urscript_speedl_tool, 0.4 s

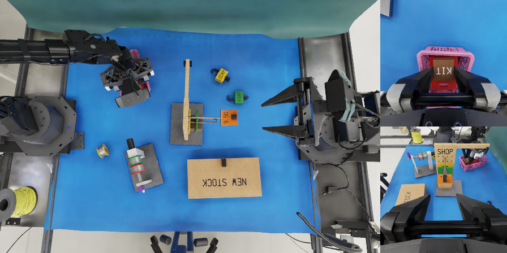R 190 516 124, -91 41 1, 1 -1 100, 50. L -181 711 277, 0 100 -3, -94 -1 -35, 37. Camera 771, 1 98 19, 100 -1 0

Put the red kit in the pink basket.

speedl(in_tool([-0.001, -0.001, 0.001, 0.00, -0.01, 0.00]), a=5) # right
rq_move(60) # right
speedl(in_tool([-0.004, 0.004, 0.000, -0.01, 0.00, 0.00]), a=5) # left
rq_move(60) # left
